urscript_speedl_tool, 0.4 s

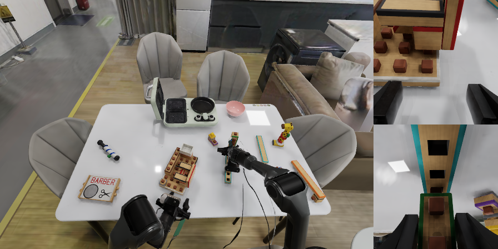R 259 814 584, 12 73 67, -98 0 18, 31. L -15 846 334, 35 45 82, 92 -1 -39, 59. Camera 875, 2 73 69, 100 -2 0

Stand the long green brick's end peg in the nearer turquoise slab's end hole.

speedl(in_tool([0.012, -0.001, 0.011, 0.00, 0.00, 0.00]), a=5) # right
rq_move(203) # right
speedl(in_tool([0.000, 0.000, 0.000, 0.00, 0.00, 0.00]), a=5) # left
rq_move(75) # left
